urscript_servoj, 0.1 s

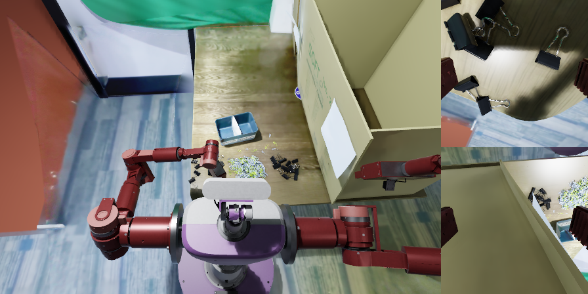R joints 109 22 -45 -115 136 114 -135, 186 -472 443, 31 5 -95, -2 100 5, 92. L joints 23 86 -14 -106 -69 108 -35, 343 71 84, 2 1 -100, -87 -49 -2, 92. Camera -181 38 1262, 50 0 -87, 0 -100 0
servoj([1.8954, 0.3784, -0.7876, -2.0144, 2.3665, 1.9861, -2.3496]) # right
rq_move(0) # right
servoj([0.4090, 1.5079, -0.2444, -1.8415, -1.2045, 1.8781, -0.6106]) # left
rq_move(0) # left

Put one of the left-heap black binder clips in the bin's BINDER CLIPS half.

servoj([0.4178, 1.5065, -0.2013, -1.8756, -1.2053, 1.8487, -0.4571]) # left
